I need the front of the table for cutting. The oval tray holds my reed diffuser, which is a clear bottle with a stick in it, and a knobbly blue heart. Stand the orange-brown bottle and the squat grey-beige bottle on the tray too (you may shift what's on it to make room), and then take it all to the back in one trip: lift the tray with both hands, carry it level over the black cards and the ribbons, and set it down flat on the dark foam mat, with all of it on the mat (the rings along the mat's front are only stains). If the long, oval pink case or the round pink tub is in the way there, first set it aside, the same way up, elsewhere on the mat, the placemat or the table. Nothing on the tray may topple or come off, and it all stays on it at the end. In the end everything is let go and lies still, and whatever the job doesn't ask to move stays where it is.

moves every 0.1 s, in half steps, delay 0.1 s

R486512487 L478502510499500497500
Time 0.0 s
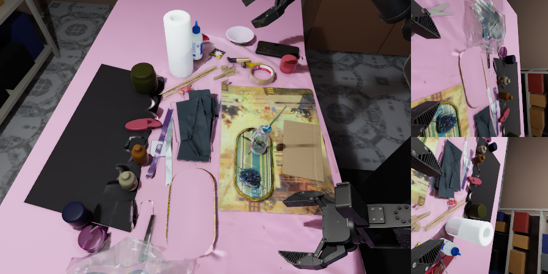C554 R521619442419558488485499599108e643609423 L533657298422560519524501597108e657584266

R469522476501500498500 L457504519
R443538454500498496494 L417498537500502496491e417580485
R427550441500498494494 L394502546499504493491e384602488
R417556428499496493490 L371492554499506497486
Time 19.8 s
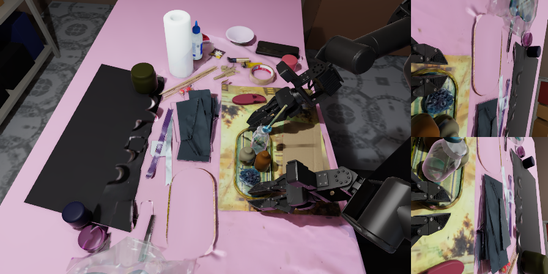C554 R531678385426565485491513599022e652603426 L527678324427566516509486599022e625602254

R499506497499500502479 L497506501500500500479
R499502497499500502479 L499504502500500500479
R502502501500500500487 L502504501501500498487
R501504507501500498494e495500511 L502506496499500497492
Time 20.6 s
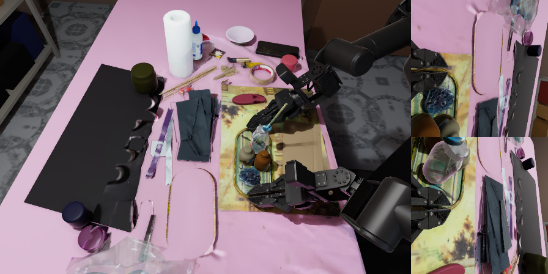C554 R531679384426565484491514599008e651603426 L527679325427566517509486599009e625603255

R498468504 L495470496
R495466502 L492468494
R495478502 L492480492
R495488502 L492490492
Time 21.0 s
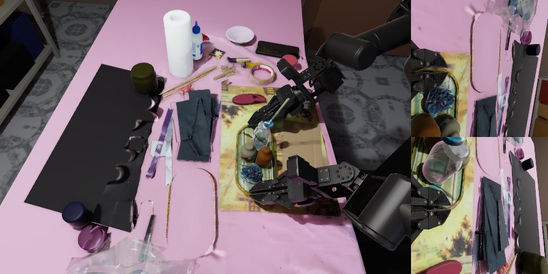C554 R531675385426566484491514599008e652602427 L527675326428567517510486599009e625602254

R495492502 L494494493
R495492502 L492494494
R495494502 L493496495
R497496501 L493496495
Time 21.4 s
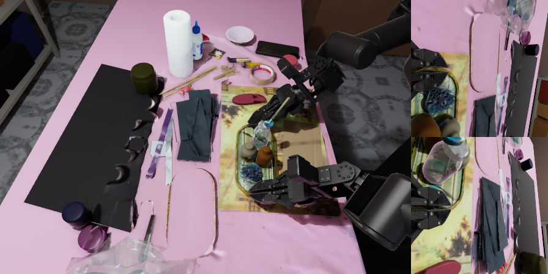C554 R531674385426566484491514599008e652602427 L527674326427567517510486598009e625602253

R497496501 L493496495
R497496501 L495498496
L497500497
L497500497
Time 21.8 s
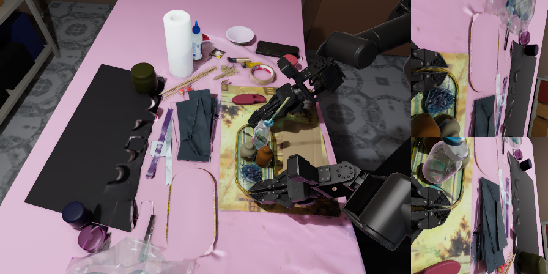C554 R531674385426566484491514599008e652602427 L527674326427567517510486598009e625602253

L497500497
L497500497
L497500497
L497500497
L497500497
L497500497
L497500497
R481492503 L480492500
R463484506 L463484506
R431472510 L431472510
R412468513 L410468512
R393468516500502504493 L390468514
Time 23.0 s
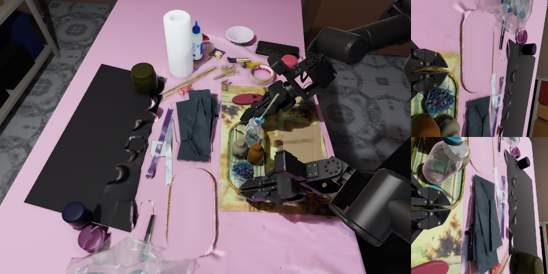C554 R523671386427566484491514599008e645606427 L518672327428568516509486599009e619605256

R385476517 L380476517501502503492
R378484516 L376484517
R376488517 L376488517e416528551
R377492518499502502493 L377492518e414522555
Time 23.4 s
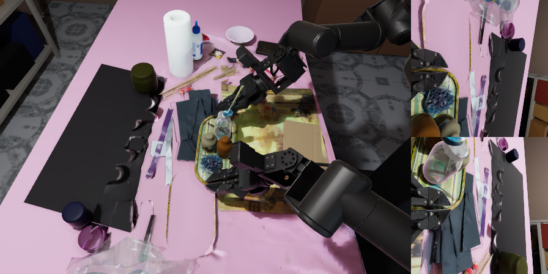C554 R501668389426566484491514599008e626613424 L496669330428567517510486598009e603612263

R380494517 L377492518
R380494517 L376492517
R378492516e384488503 L376492517501502503492
R380494517500502500494e386478504 L378494516
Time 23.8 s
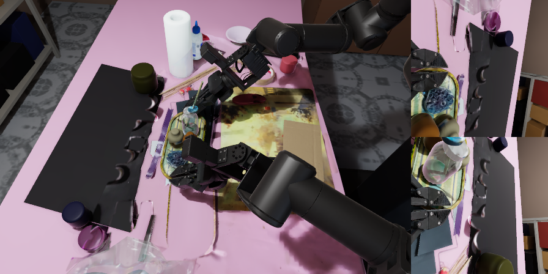C554 R477668393426565485492514599008e605614422 L472668334428567518510485598009e585614274

R380494517 L379494519
R382496518 L382494518
R385496517 L384496518
R401502515 L401502515497502501492
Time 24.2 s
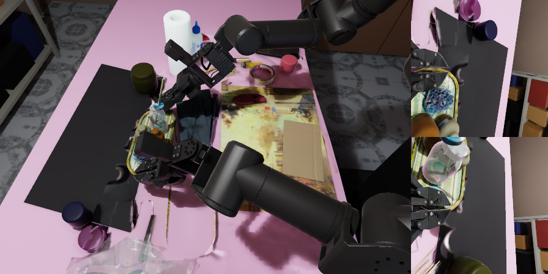C554 R457668396426565485493515599008e585610421 L451669336428567518511485598009e568610282

R419508512 L418508513e421450538
R436520508 L435520510e432450537
R446528505e429446479 L445528507
R459532504e434446477 L461532505
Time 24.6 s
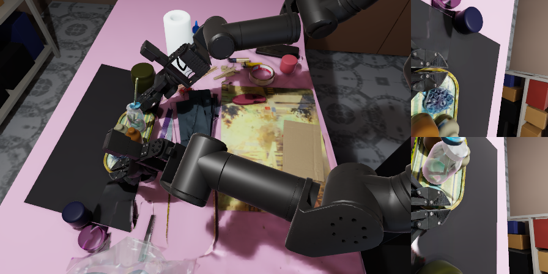C554 R438672399425565485494515599008e566600415 L432672339428566518511485598009e550599293

R470528505 L472530505
R484522502 L484524502
R496518500 L496520500
R498514499 L498514499
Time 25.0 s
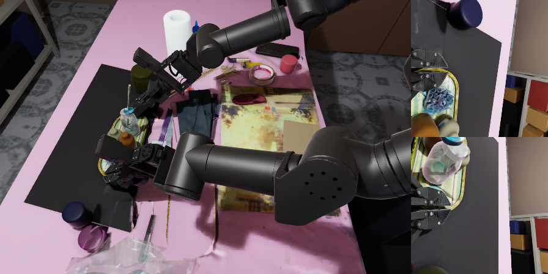C554 R433677399425565486494515599008e555590409 L428678340428567518511485598009e543591303

R499510497 L498508499
R498504499 L498504499
hold
hold
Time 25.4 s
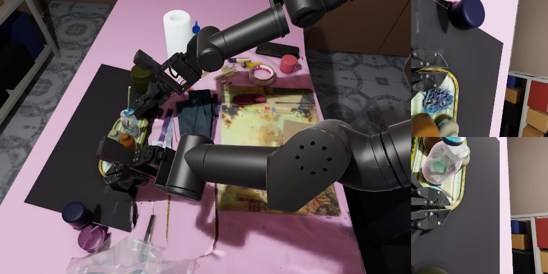C554 R433679399425565486494514599008e552586406 L428679340427566518511485598009e541588306

hold
hold
hold
hold
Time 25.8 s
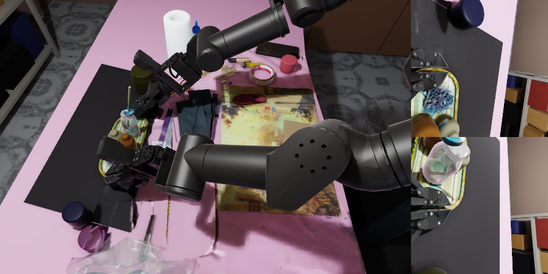C554 R433679399425565486494514599008e552586406 L427679340427566518512486598009e541588306

hold
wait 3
R500502500500500500514 L501502498500500500514
R500502500500500500514 L501502498500500500512
R501500498500500500511 L502502501500500500510
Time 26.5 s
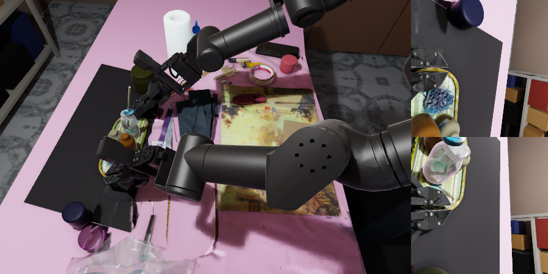C554 R434679399425565486493514599012e552586406 L427679340427566518512486598013e541588306

L502500505
L501500507
Re497496497 L500498506
Re495494496 L500498504
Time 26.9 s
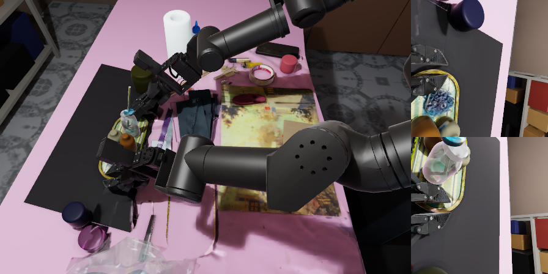C554 R433679399425565486493514599019e552587407 L427679339427566517511487598020e541588306

R498500504506496500500 L500500504
R498500506
R503480508 L504482500
R508462506 L511464500
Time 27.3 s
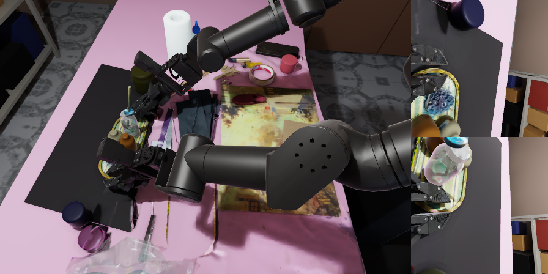C554 R433678399425565486494514599020e553587407 L428679340427566517511487598020e542589304

R533458499500498500506e580572568 L525454497502502501506
R547464485498496499506e575562543 L538450503502502501506
R572464483490502498517 L560450493502502501517
R595466475494496498515 L581450488502502501515
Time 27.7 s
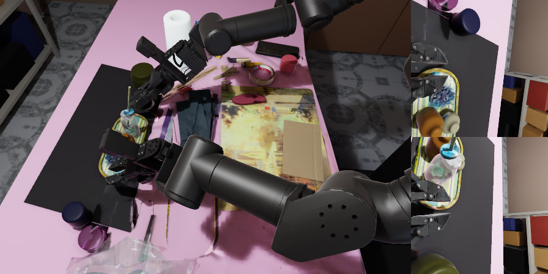C554 R438667402424564489495512599026e567598421 L434670338427567517511487599026e548596285

R604472464497494497522 L589454485502502501522
R603476457495492496516 L587454489502502501515
R583488452493492495515 L565464490502500501515
R564500455493492495509 L546476493502500501509
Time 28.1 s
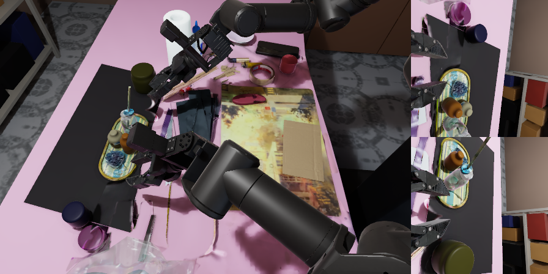C554 R455657404423564490497511599048e583605431 L450660335427566517512487598048e558601269

R541512450493492495505 L523490497500500500505
R525520452494492493500 L507498499
R517524449494490493500
R515522450493492495500
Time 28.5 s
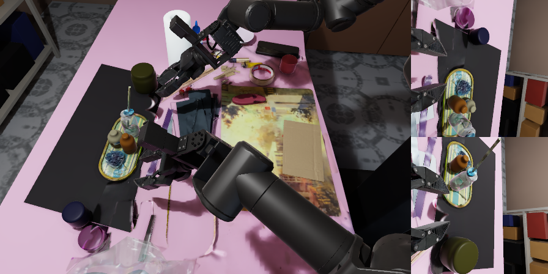C554 R459655405424564490497511599054e588607433 L455658334427566517512487598055e561601265

R515520450493492495500
R515522450493492495500
R511516468495494496500
R506506481
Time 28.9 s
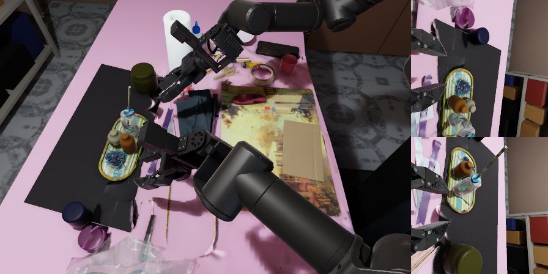C554 R461657401425565488495513599054e587607433 L455658334427566517512487598055e561601265

R502502490
R502502494
R502504496
hold
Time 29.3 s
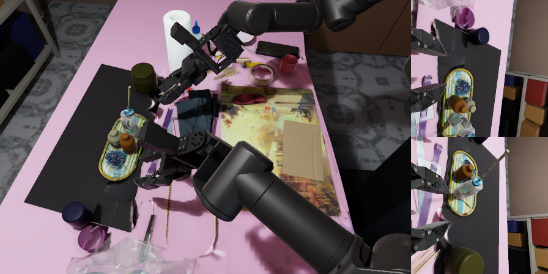C554 R461657399425565486493514599054e587606433 L455658334427566517512487598055e561601265

hold
hold
hold
hold
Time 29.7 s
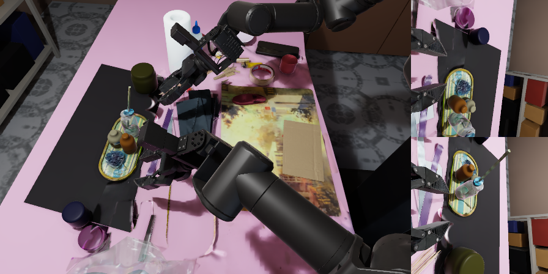C554 R461658399426565486493514599054e587606433 L455658334427566517512487598055e561601265

hold
hold
hold
hold
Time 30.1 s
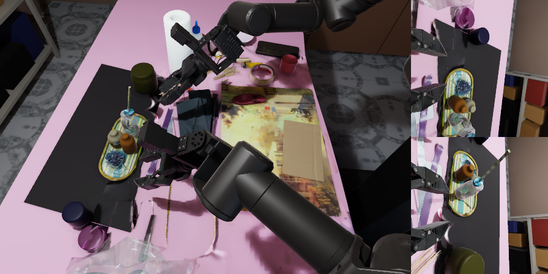C554 R461658399426565486493514599054e587606433 L455658334427566517512487598055e561601265

hold
hold
hold
hold
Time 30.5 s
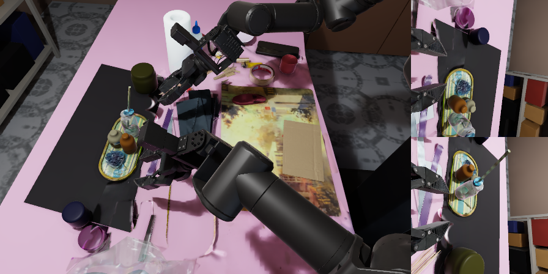C554 R461658399426565486493514599054e587606433 L455658334427566517512487598055e561601265

done
